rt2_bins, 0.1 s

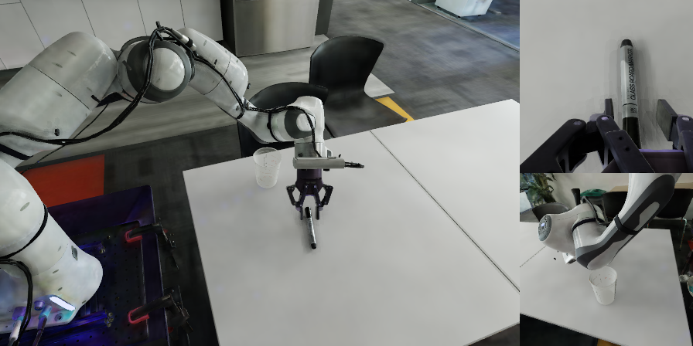R 630 23 30, -22 -65 -73, -95 31 1, 44. Camera 305 -431 771, 24 65 -72, 94 -34 0

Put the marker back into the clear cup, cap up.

0 128 127 126 129 127 129 126
